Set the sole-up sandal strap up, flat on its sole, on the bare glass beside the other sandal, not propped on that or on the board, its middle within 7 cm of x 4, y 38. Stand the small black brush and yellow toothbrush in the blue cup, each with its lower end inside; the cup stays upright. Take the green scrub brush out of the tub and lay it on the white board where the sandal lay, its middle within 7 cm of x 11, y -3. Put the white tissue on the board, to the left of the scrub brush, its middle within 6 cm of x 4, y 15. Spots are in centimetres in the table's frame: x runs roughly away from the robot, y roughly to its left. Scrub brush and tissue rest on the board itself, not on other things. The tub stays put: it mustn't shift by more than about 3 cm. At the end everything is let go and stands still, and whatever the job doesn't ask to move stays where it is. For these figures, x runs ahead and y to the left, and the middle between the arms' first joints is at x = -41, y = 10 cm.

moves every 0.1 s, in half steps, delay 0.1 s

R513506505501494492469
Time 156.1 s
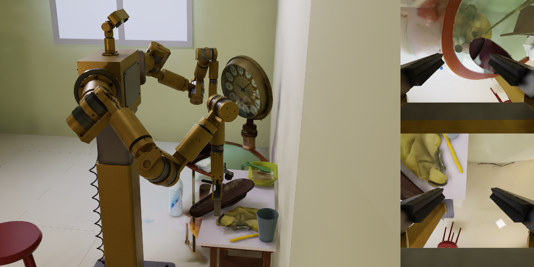C520 R516693575502600500492500400092e473642543 L516694813498600500489500401092e496647851

R521514506502486486469 L495502502
R536528512501474477478 L495502502
R553538517503466467500e443512444
R552542517504466465500e428512434
R547542506501466466500
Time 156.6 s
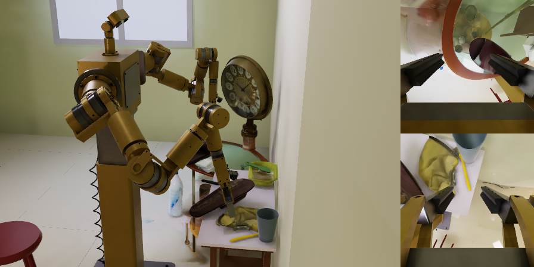C520 R532697582530595508517504401059e465645537 L516694813498600500489500401092e496647851

R527536502498476478500
R510530497498486488500
R503516499500492496500
R491512494
R494504498
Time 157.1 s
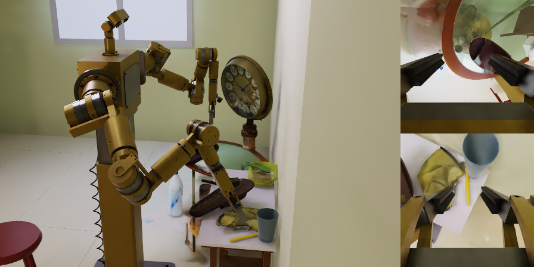C520 R537702583541590513530501404059e455648530 L516694813498600500489500401092e496647851

R494502498
R495504496
R496504498
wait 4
R502518501500500500474
R504536502500500500474
R502560505500500500482
R505578509
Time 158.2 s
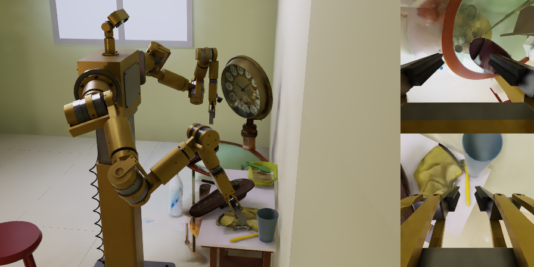C520 R538707583541590513530500405032e453650530 L516694813498600500489500401092e496647851

R501574509
R503562508
R502546505
R500532504
R500516504
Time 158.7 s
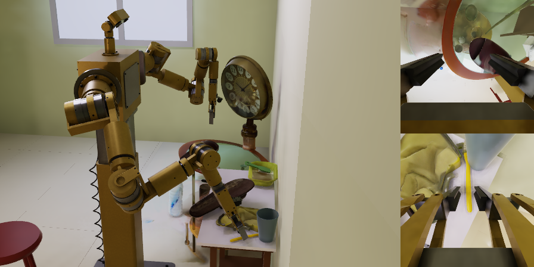C520 R540723585541590513530500405031e449657534 L516694813498600500489500401092e496647851

R498506504
Re502492494
Re502492494
hold
hold
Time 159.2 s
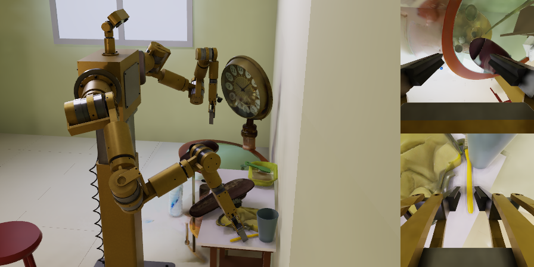C520 R540724585541590513531500405031e449657534 L516694813498600500489500401092e496647851

hold
R500500500500500500470
R501500498500500500470
R500500500500500500481
R501500498500500500492
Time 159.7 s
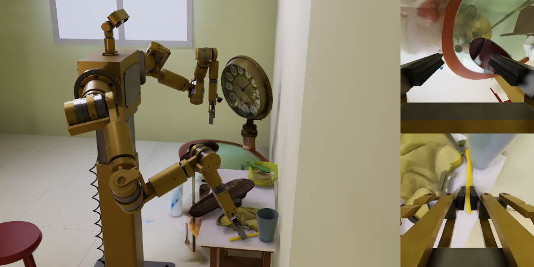C520 R540724586541590514530501405009e449657534 L516694813498600500489500401092e496647851

R501500498500500500492
R501500498500500500492
R489480506501502503492
R480462513503506503492
R475426535514522512492
R469400556525538523492
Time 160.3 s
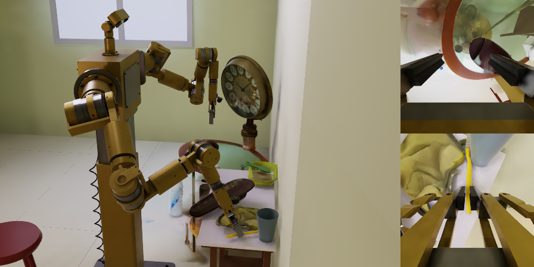C520 R533718588534593514521507402009e455655537 L516694813498600500489500401092e496647851

R483364579536554530492
R490342593543566537492
R514352581548566537492
R531370562548566537493
R544404531546568540493
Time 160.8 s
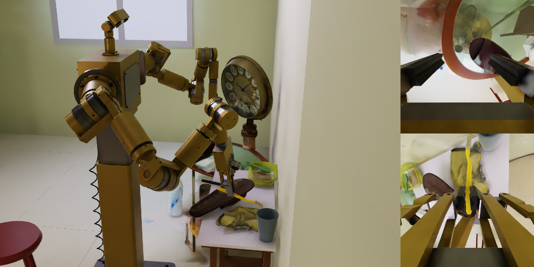C520 R530686605516593533461537416009e475647550 L516694813498600500489500401092e496647851

R558428511548568541493
R567442488547570543493e518462492
R570452472547570545493e511462483
R571458453544568541493
R569466448542564541493
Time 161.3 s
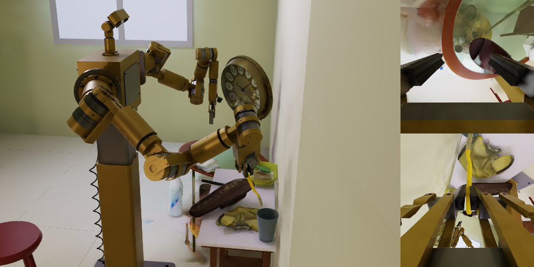C520 R546670603512577563407531479009e482638553 L516694813498600500489500401092e496647851

R550476456530546527493
R532484468519530516493
R516494483510514508493
R504498495
hold
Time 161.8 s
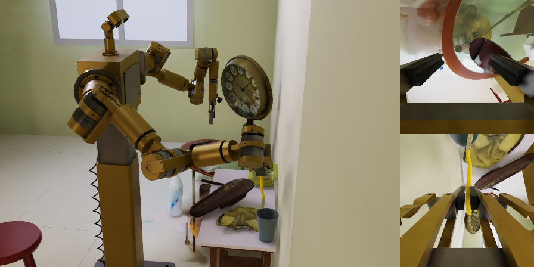C520 R556665595519566573402513515009e483634550 L516694813498600500489500401092e496647851

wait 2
R502514496
R502532496
R500550494
R500562494
R503570493
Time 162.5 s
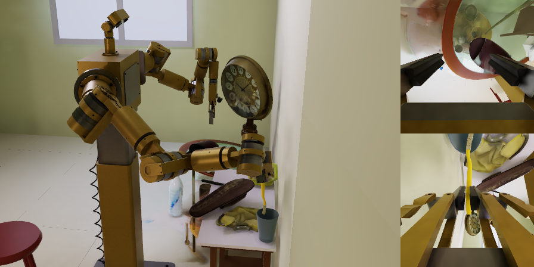C520 R557673594520566572402514515009e482636550 L516694813498600500489500401092e496647851

R504572491
R501562492
R500552494
R500542494
R502534496
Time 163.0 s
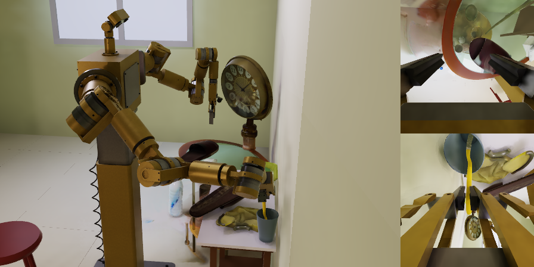C520 R558688592521566573402514515009e479641550 L516694813498600500489500401092e496647851

R501530498
R501528498
R500516500
hold
hold
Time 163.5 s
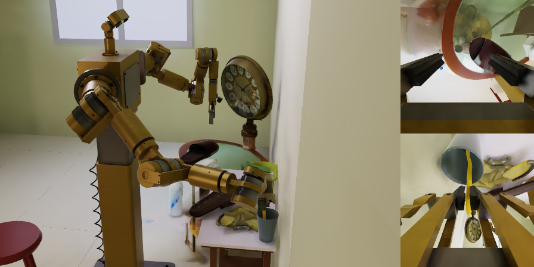C520 R559694591520566573402513515009e479642550 L516694813498600500489500401092e496647851

hold
R499498497500500500529
R498496495500500500529
R500498496500500500523
R501498498500500500505
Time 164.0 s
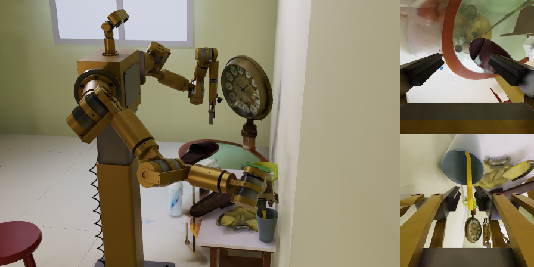C520 R558694591520566573402513515033e479642550 L516694813498600500489500401092e496647851

hold
hold
hold
R494484489
R485466479
R456458480485486490500
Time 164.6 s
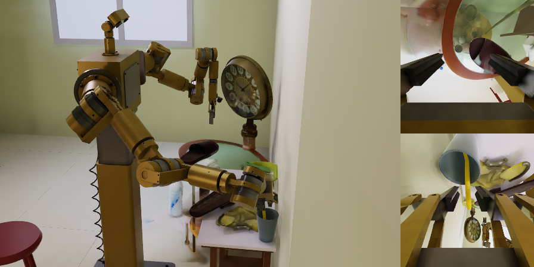C520 R556691589520566573402513515036e477643549 L516694813498600500489500401092e496647851

R430456487470470477500
R413480519459458468500
R405498548450450463500
R419514584454456470500
R441520608460468477500
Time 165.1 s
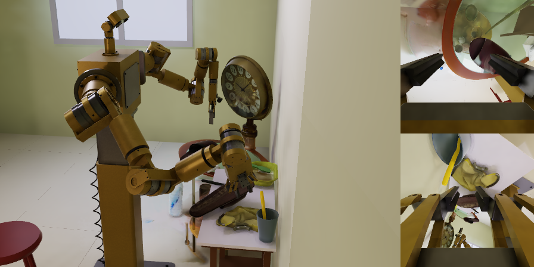C520 R536685597518584551412537471036e472650549 L516694813498600500489500401092e496647851

R459516622467472480500
R466516626470474484500
R467514629472476484500
R463514634473474482500
R462514636473474482500e538486604
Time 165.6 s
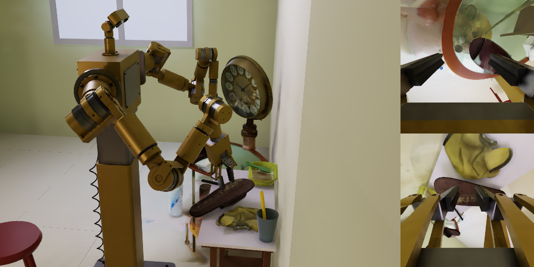C520 R525691628522594527427534441036e478653570 L516694813498600500489500401092e496647851

R465512635472476484500e536474614
R462514631471474486500
R463510634472474484500
R458512636472474484500
R458512636471474486500
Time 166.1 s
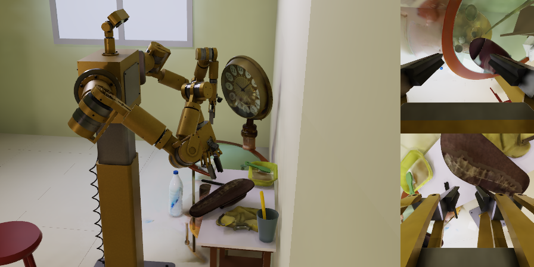C520 R517696657531595508443525422036e483649599 L516694813498600500489500401092e496647851

R461512629473476487500e479458638
R462510621475478488500e467456629
R473506588482484491500
R477502562490488494500
R487500532494494498500
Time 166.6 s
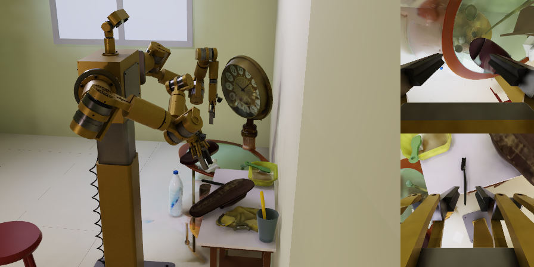C520 R509700685542591493460511409036e477640629 L516694813498600500489500401092e496647851

R493500512
hold
hold
hold
R506516500500500500495
R513534501500500500495
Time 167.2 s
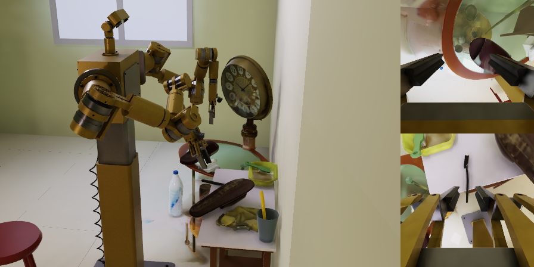C520 R509700687542590493461511409035e476640632 L516694813498600500489500401092e496647851

R518556499
R522574498
R517570494
R513560490
R509542493
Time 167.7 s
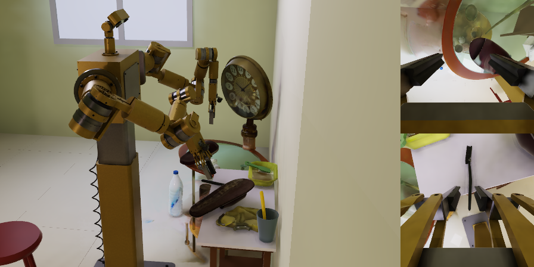C520 R515716688542590493461511409031e474645629 L516694813498600500489500401092e496647851

R505530493
R502516496
R499506497
hold
hold
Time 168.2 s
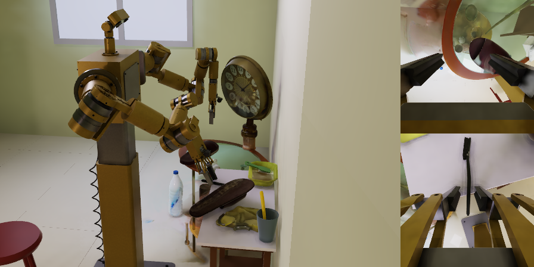C520 R515720687542590493461511409031e473648628 L516694813498600500489500401092e496647851

hold
R500500500500502500469
R500500500500502500469
R500500500500500500482
R501500498500500500494
R500500500500500500494
